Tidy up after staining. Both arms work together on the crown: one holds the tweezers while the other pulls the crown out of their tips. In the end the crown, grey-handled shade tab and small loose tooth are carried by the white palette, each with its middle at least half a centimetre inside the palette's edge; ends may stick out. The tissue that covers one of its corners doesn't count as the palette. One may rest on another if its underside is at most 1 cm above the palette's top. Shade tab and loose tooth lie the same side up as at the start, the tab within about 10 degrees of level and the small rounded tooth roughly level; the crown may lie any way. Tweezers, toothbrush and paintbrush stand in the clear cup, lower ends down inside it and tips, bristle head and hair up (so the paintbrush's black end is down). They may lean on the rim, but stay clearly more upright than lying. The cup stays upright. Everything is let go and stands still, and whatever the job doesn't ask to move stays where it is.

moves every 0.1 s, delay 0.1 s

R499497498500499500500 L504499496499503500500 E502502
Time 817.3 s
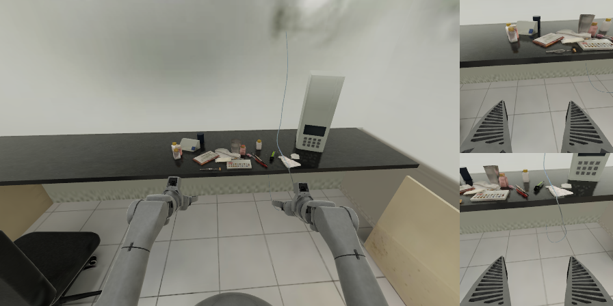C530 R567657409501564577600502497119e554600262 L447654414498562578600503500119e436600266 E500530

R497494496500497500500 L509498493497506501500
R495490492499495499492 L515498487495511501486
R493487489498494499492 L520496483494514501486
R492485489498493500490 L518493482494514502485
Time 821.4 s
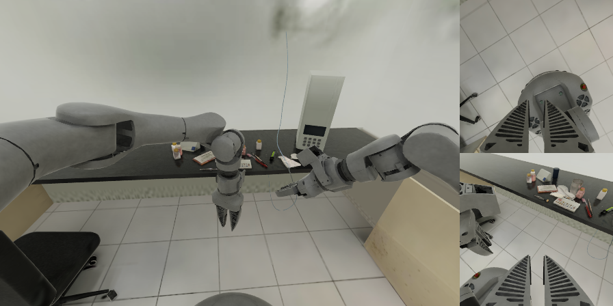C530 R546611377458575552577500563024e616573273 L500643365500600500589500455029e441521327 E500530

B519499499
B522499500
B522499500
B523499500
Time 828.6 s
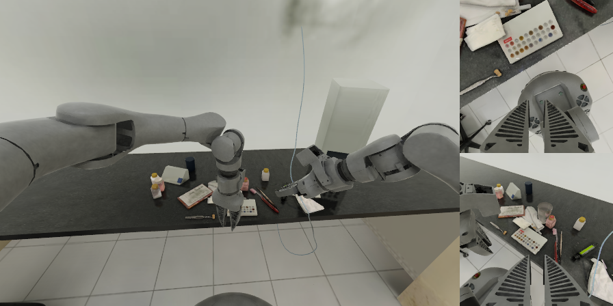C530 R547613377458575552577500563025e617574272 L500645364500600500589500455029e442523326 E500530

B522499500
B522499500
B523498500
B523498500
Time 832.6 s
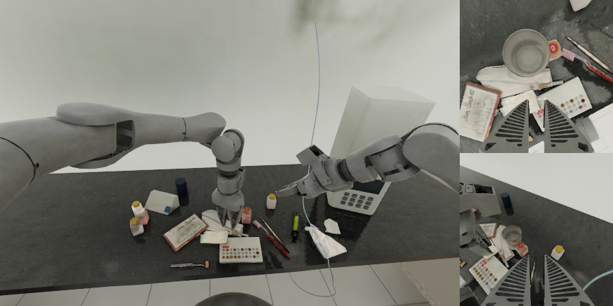C530 R546612380458575552578500563025e616573275 L500644368500600500589500455029e441522329 E500530

B508499500
B505499500
hold
hold
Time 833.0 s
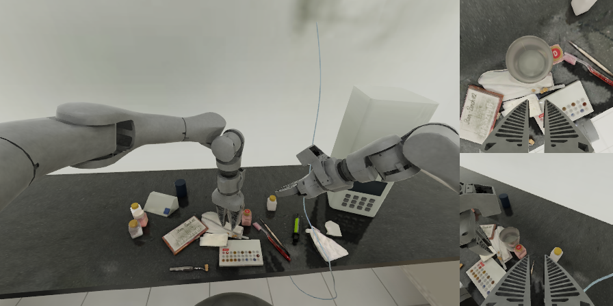C531 R546616374458575552577500563025e616577270 L500648362500600500589500455029e442526323 E500530

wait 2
L500501501
L500503502
L499505503
L498508503e514490501
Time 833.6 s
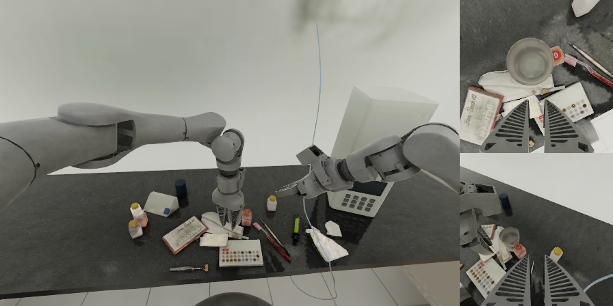C531 R546616374458575552577500563025e616577270 L500648363501600500590500456029e443525323 E500530

L499509503e517487501
L501501511
L501503510
L499507506
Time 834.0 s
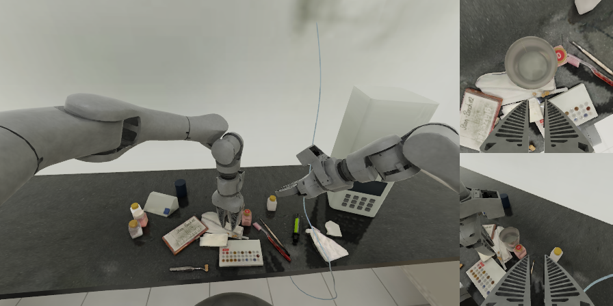C531 R546616374458575552577500563025e616577270 L500651364501600500590499456029e447523324 E500530

L499510502e515498500
L499512501e516497500
L502506506
L501506504
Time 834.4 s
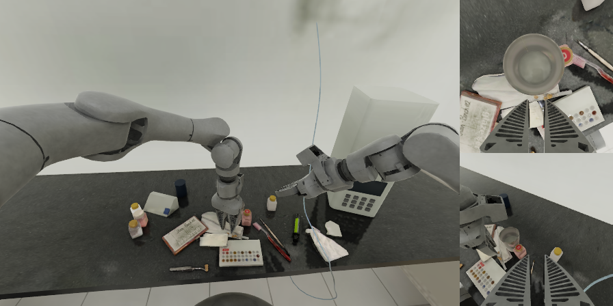C531 R546616374458575552577500563025e616577270 L500655365501600499589499455029e451523324 E500530

L499505502
L499504500
L499502500
hold
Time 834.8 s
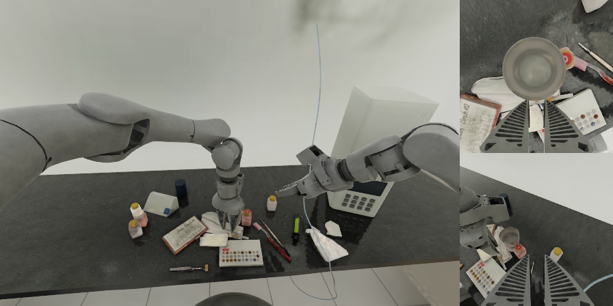C531 R546616374458575552577500563025e616577270 L500656366501600500589499455029e452523324 E500530

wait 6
L500502499499500500494
L500503499499500500494
L500505499500500500493
L500506499
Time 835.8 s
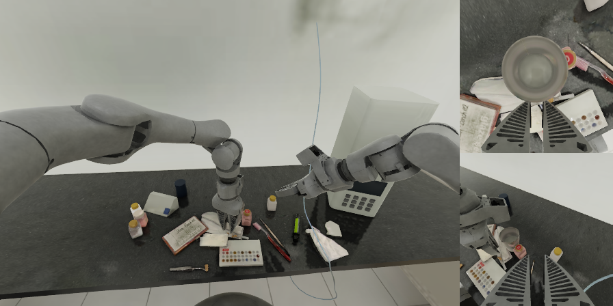C531 R546616374458575552577500563025e616577270 L500657366500600499590499455022e453524324 E500530

L501508499
L500508499e506503500
L500505500
L502501503
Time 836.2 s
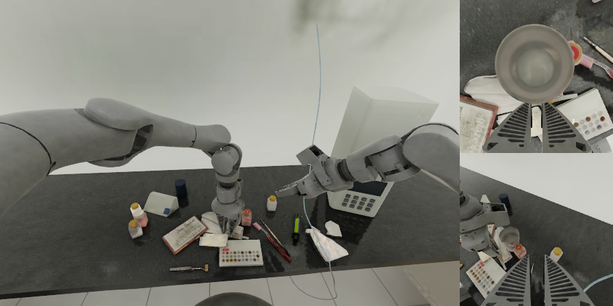C531 R546616374458575552577500563025e616577270 L499661365500600499589499455019e453526324 E500530

L502502503
L501503502
L501504500
L501504500
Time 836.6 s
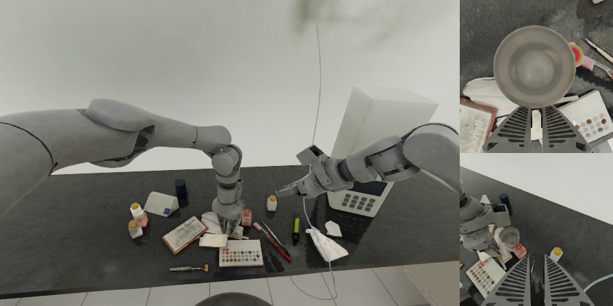C531 R546616374458575552577500563025e616577270 L500662365500600499589499455019e454526324 E500530

L500503500
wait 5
L501500501
L500499501
L500499500500500501495
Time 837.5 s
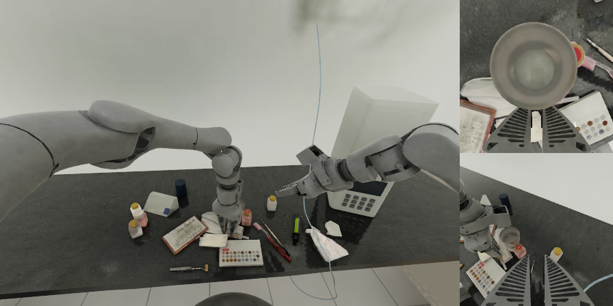C531 R546616374458575552577500563025e616577270 L500663365501600499590499456019e455527324 E500530

L500499500500500501495
L500500500500500500495
L500500499499500500495
L500499499499500500495
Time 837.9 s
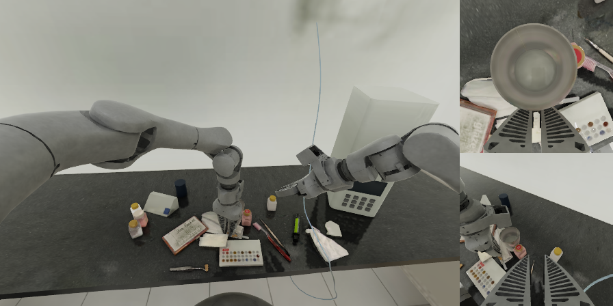C531 R546616374458575552577500563025e616577270 L500663366500600500590500456012e455527324 E500530

L501499499500500500495
L501500499500500500495
L501500500500500500495
L500499500500500500508
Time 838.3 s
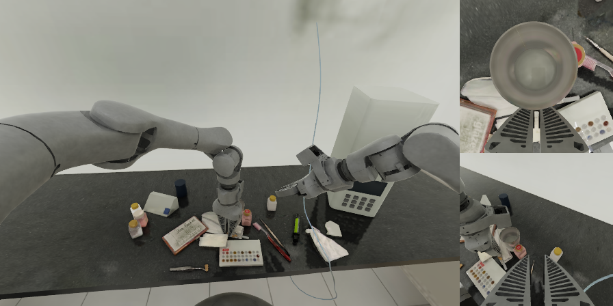C531 R546616374458575552577500563025e616577270 L500663366500600499590500455009e455527324 E500530

hold
hold
hold
hold
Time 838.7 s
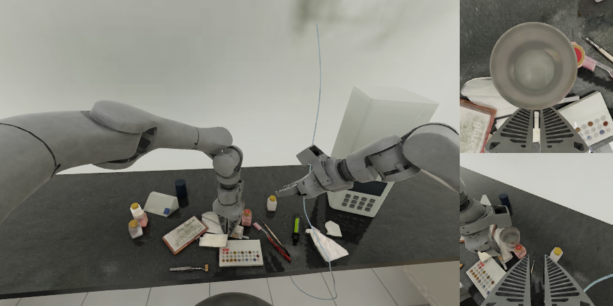C531 R546616374458575552577500563025e616577270 L500663365500600499590500455009e455527324 E500530

L500498500
L501496500
L501493501
L501490501
L501489500
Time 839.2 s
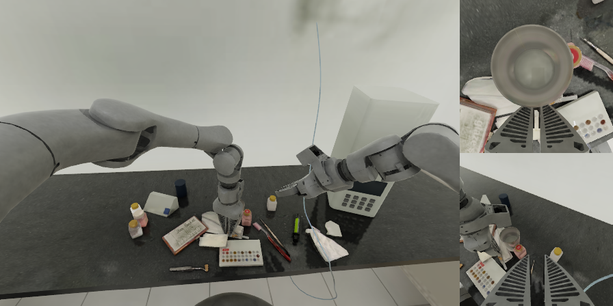C531 R546616374458575552577500563025e616577270 L500661365500600499590500456009e455526324 E500530

L501489499
L503489496
L504489494
L507493488
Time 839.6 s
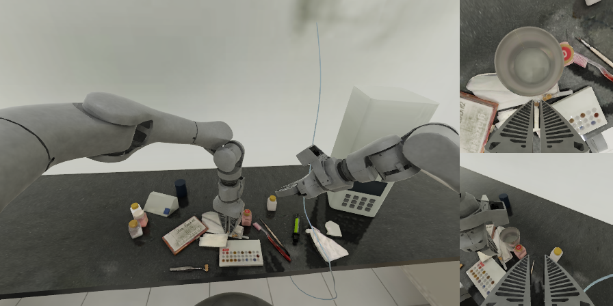C531 R546616374458575552577500563025e616577270 L501657363499600499589500455009e453523324 E500530

L509497483
L510500479
L509500478e498489499
L508502481e502489499
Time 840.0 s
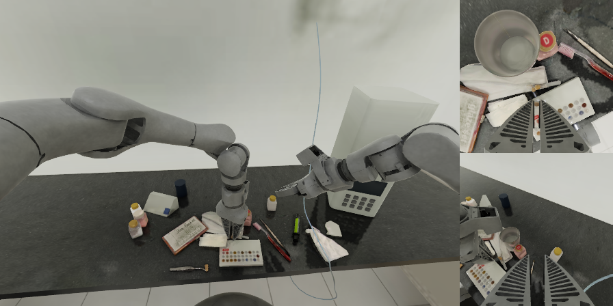C531 R546616374458575552577500563025e616577270 L504657355500600499589500455009e450521324 E500530

L509501488
L507505493
L502508498
L500508500
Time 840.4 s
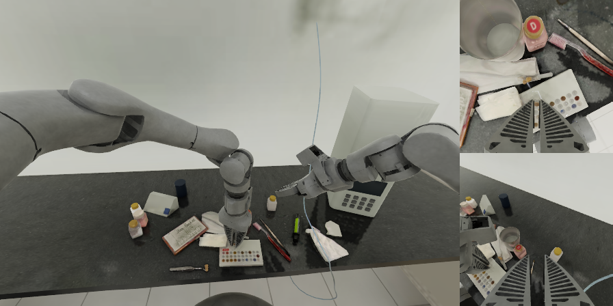C531 R546616374458575552577500563025e616577270 L506658350500600499590500455009e451519324 E500530

L500506501e508497500
L501504502e509494499
L504499504
L502499503
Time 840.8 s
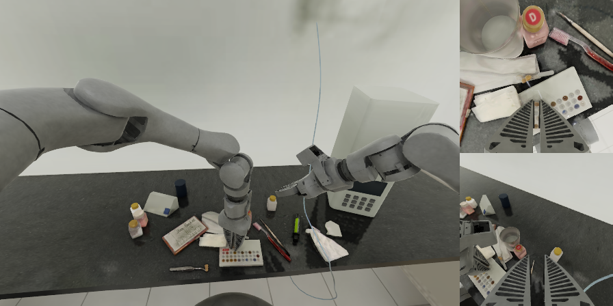C531 R546616374458575552577500563025e616577270 L506661349499600499589500455009e453519323 E500530

L501500502
L501500502500499499514
L501499502500499500512
L500499502500500500507
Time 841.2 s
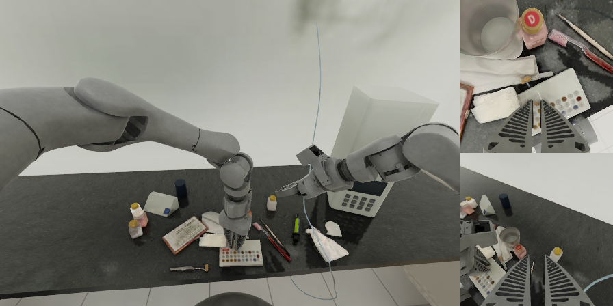C531 R546616374458575552577500563025e616577270 L506660350500600499590499456017e453519323 E500530

hold
hold
hold
hold
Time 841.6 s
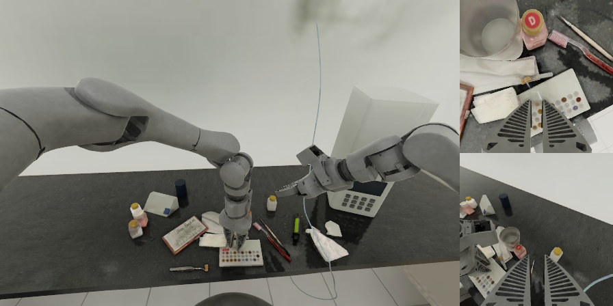C531 R546616374458575552577500563025e616577270 L506660350500600499590499456020e453519323 E500530

L500496501
L500491500
L499485499
L498482497499502501500
L490486493498509504500
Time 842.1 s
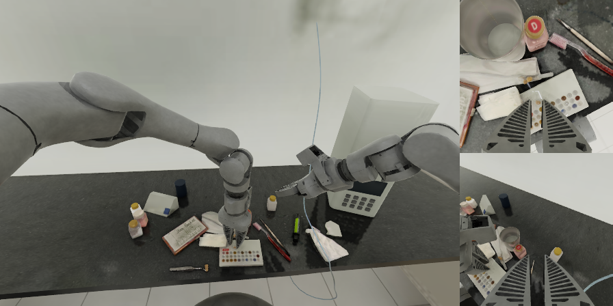C531 R546616374458575552577500563025e616577270 L505657350500600499589500455020e452516323 E500530

L482492489496515506500
L476497487495520507500
L473500486494522509500
L472500484493522509500e520500498
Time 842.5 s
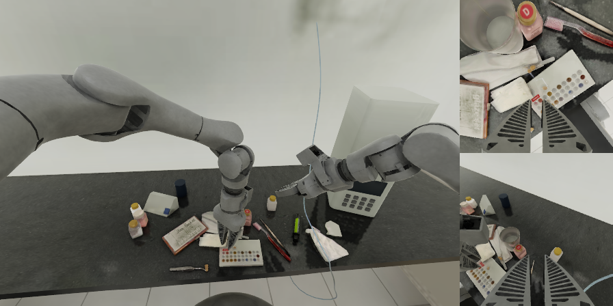C531 R546616374458575552577500563025e616577270 L496654347488599495574505433020e456514323 E500530

L473501482493522509500
L473500484494522509500
L475500483494522509500
L473502479493522509500e513502498
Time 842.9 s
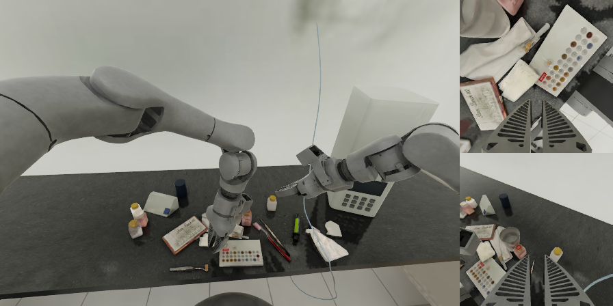C531 R546616374458575552577500563025e616577270 L485653343475597494552508415020e461515322 E500530

L473503478492522509500e514498497
L474500482493523509500
L474499482493523509500
L476502483494519508500e517493495
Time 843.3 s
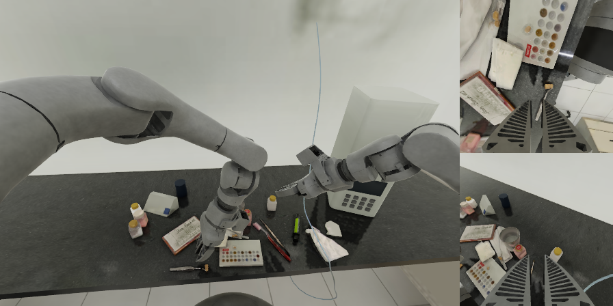C531 R546616374458575552577500563025e616577270 L474654337461592495522504402020e466515321 E500530

L481504487495516507500e519494494
L494506495498510503500
L501508496499504501500
L501506498
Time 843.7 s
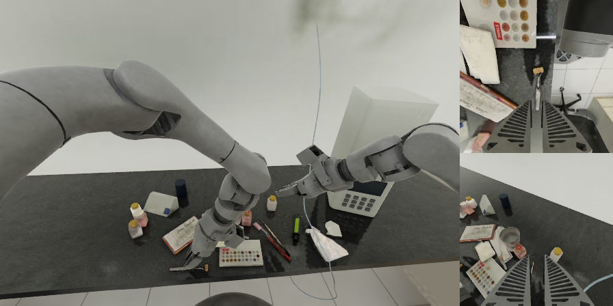C531 R546616374458575552577500563025e616577270 L467656333452588499504500400020e471514320 E500530

L501504498e507497497
L501502498e506495497
L504500499
L503501499
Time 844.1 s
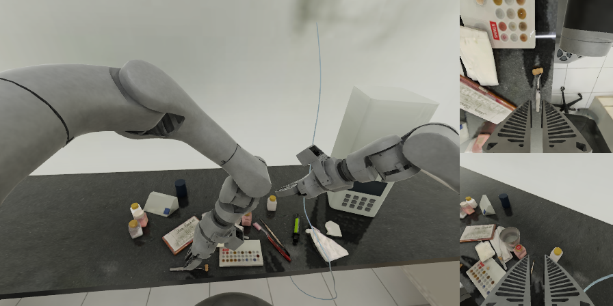C531 R546616374458575552577500563025e616577270 L466657333452588499503500400020e473514319 E500530

L502501498
L501501498
L501501498
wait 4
L500501500
L500503499
L500506499
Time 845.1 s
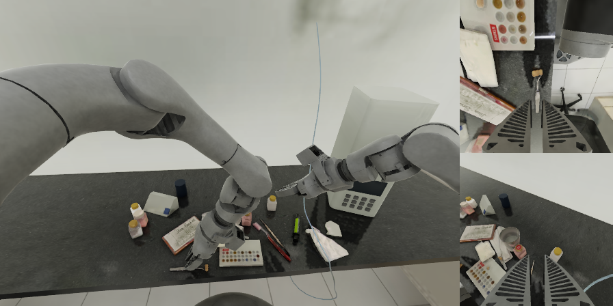C531 R546616374458575552577500563025e616577270 L467657333452588499503500400020e474514319 E500530

L500508499500500499500e515495494
L500506500e518491492
L505501505
L502502502
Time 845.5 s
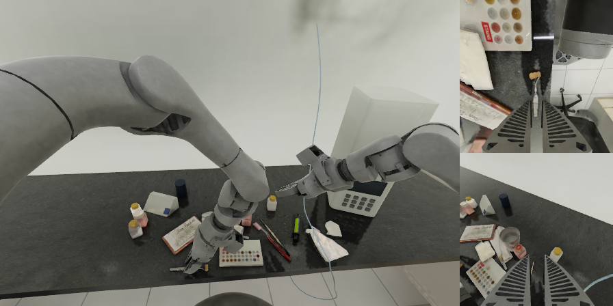C531 R546616374458575552577500563025e616577270 L467660332453588499503500400020e478513317 E500530

L500504501
L500504501e509501496
L500504501e510500496
L503502503
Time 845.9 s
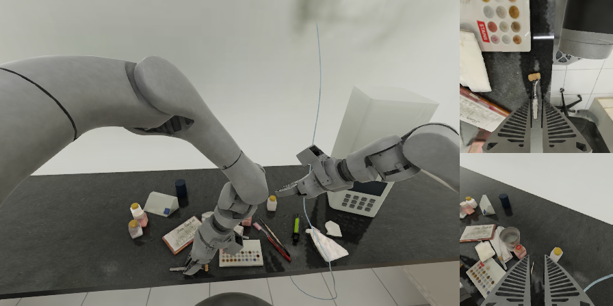C531 R546616374458575552577500563025e616577269 L467662332453588499502500400020e480513316 E500530

L502501502
L501500501500499500494
L500500500500499500494
L499500500500500500490
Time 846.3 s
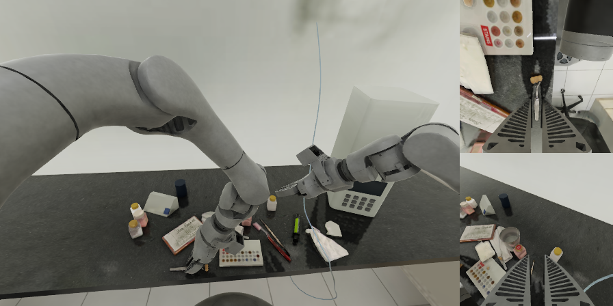C531 R546616374458575552577500563025e616577269 L467662332453588499503500400016e481513316 E500530

L499500500500500500492
L500500500500500500494
L500500501500500500495
L500500501500500500495
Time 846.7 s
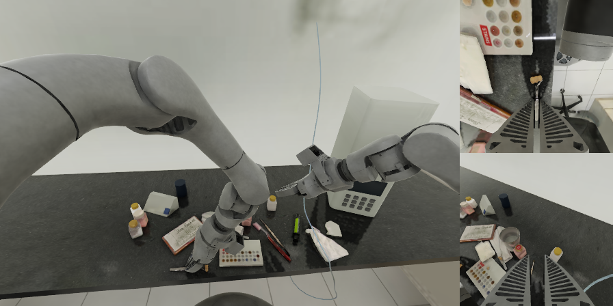C531 R546616374458575552577500563025e616577269 L467662332453588499503500400007e481513316 E500530

L500500501500500500495
L500500501500500500504
hold
hold
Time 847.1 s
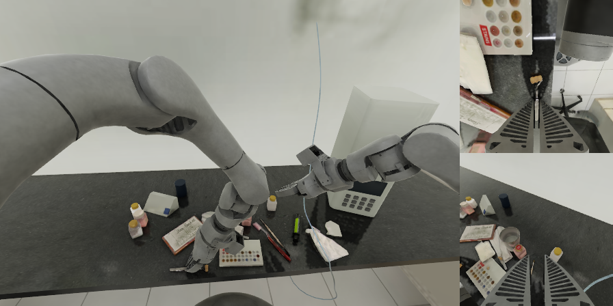C531 R546616374458575552577500563025e617577269 L467662332453588498503500400007e480513316 E500530

hold
L500494500
L500489500
Re511489496 L501482502501499498500
Re514484496 L501477504501498496500
R505497504 L502479510503497490500
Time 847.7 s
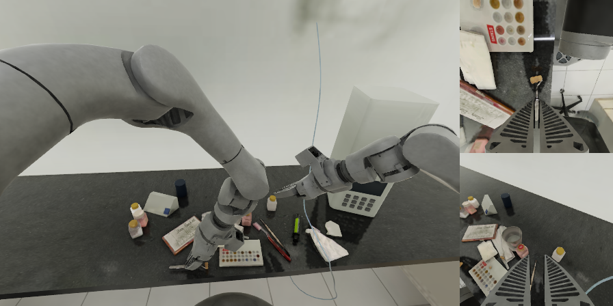C531 R546616373457575551577500564025e618575269 L467658333455589499503500400007e478509316 E500530

L504483514504495486500
R493499498e508488500 L505484515504494484500e455467500
R486499497e508487502 L506485516504494484500e453471497
R480494500501500501500 L506484518505495484500
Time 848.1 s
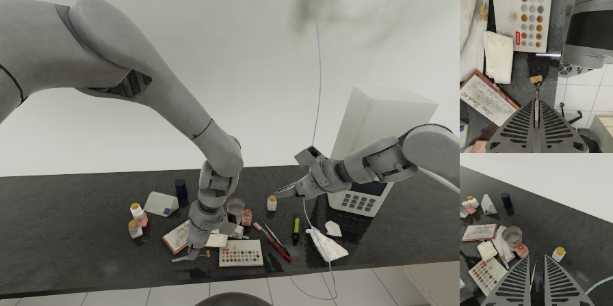C531 R544616373458575551577500564025e619573270 L469652337472596500510503400007e462497317 E500530

R472492498500500502500 L505484517505494484500
R466494494499500503500 L506484516505494484500
R465494494499499503500e494496515 L506484517505494484500
R465495493498499502500e498491515 L507484516504495484500
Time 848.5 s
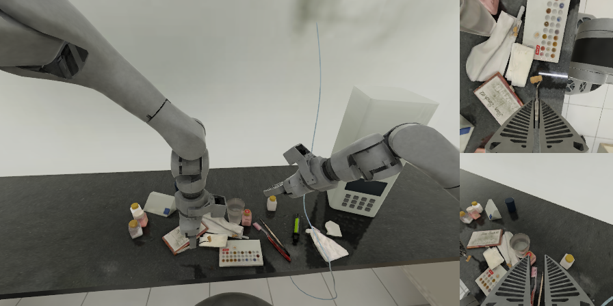C531 R533615372456574550577503564025e616575275 L471647344493600505518506402007e443489314 E500530

R471489500500501502500 L507484515504495484500
R470489500 L507483515505494484500
R467494496499500503500 L508483515504494484500
R466494495498500503500e494492516 L508483516504494484500e452508478
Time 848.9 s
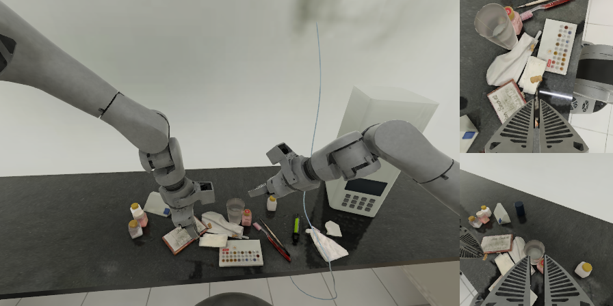C531 R520612370454574549576504565025e612574281 L473642350514598510526507404007e424488309 E500530

R468495495498501503500e496489516 L508483517505494484500e453512477
R473489501499502502500 L507484515504494483500
R470492497498501502500 L507484515504495483500
R469494497498501503500 L508482517505495484500
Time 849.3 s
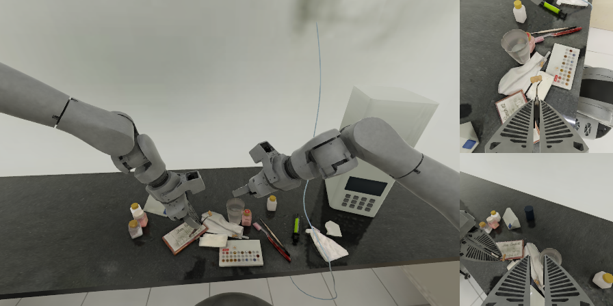C531 R506610368451573547575508565025e607573288 L475636356534592517534505406007e407492301 E500530

R469496495498501503500e491493514 L507482518505494484500
R470498494498501502500e492491515 L506482518505494484500
R472493499499502502500 L505483518505494484500e472526476
R478495498498502502500 L504486515504495487500e479523481
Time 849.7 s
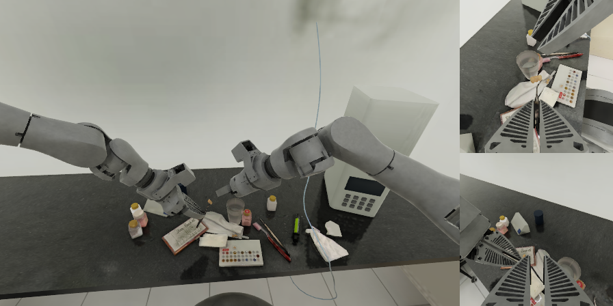C531 R492608366449572546575511566025e601573294 L478630362552581525541502409007e396499293 E500530

R484499497497501501500 L502492509502496490500
R494502498e503491505 L502495505501498495500
R501504499e508491502 L500498501
R506502502
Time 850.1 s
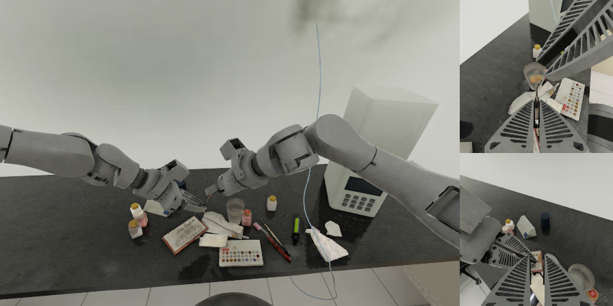C531 R485607366447572545574513566025e597572297 L479627365560575530545500411007e391504288 E500530

R506504500
R506505499 L501498501
R506505499 L501498501
R504503500
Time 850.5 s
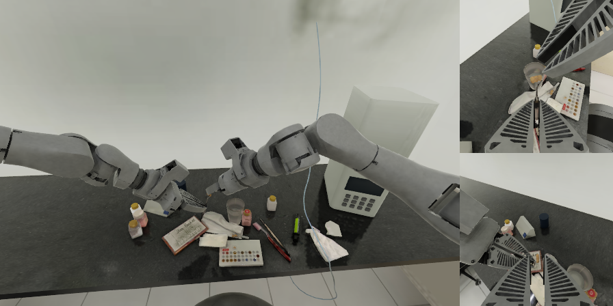C531 R486607366448572545575513565025e598571297 L478627365560575530545500411007e391505288 E500530

R502502500
R502501500
hold
hold
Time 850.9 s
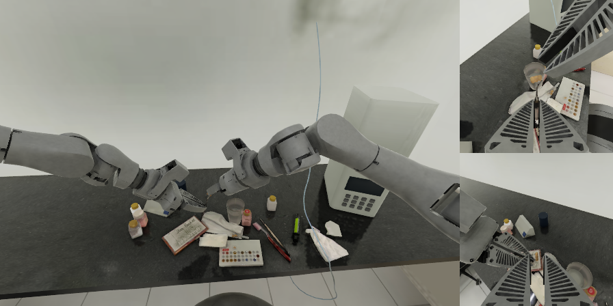C531 R487608366448573545575514565025e599571297 L478627365560574530545500411007e391505288 E500530

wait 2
R499502500
R497504501
R495507504
R493510505e500497502
R492511504e501495503
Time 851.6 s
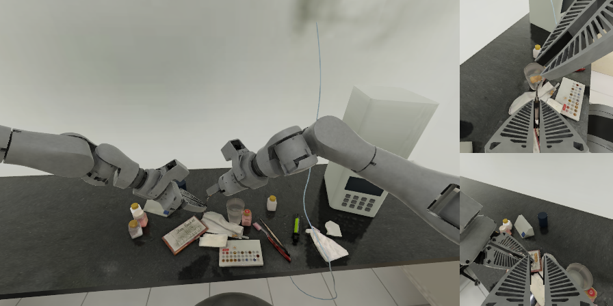C531 R486610366448573545575513565025e598571298 L478627365560574530545500411007e391505288 E500530

R494505509
R495504508
R494505504
R496503503
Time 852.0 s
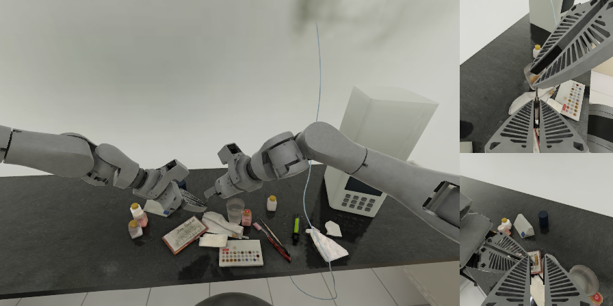C531 R484613369448573545575513564025e598570298 L479627365560574530545500411007e391505288 E500530

R497502501e503495501
R498501501500500501495e504495501
R500497504501500501495
R500498502501500500492
